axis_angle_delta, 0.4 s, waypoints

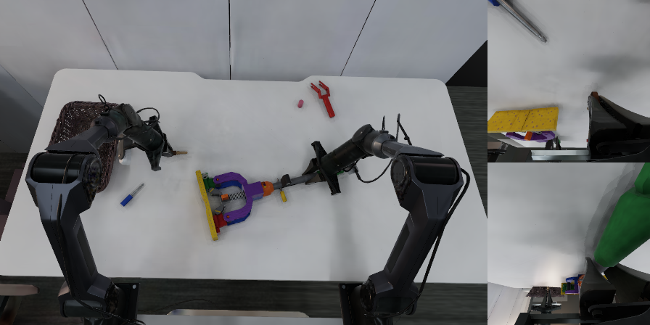R 337 -209 21, -12 52 -84, -97 -26 -2, 21. L 412 218 45, 6 -32 -95, 99 14 1, 8. Camera -9 15 903, 41 -3 -91, -1 -100 3

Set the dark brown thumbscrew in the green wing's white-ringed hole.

right position: -0.1 -0.1 0.0; rotation: -0.33 0.94 0.09 0.1; gripper: 0.0
left position: -2.0 -2.0 8.0; rotation: 0.31 -0.72 -0.62 31.7; gripper: 0.0
